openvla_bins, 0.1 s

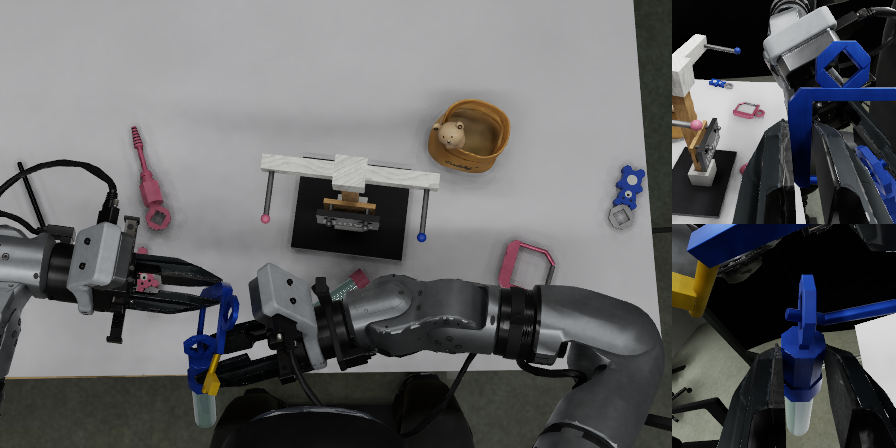R -115 125 792, -96 26 4, -17 -75 64, 22. L -110 57 760, 98 14 13, -9 95 -31, 13. Camera 1028, 0 -18 -98

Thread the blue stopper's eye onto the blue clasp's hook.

128 126 130 132 129 130 0 128 128 128 128 128 128 0
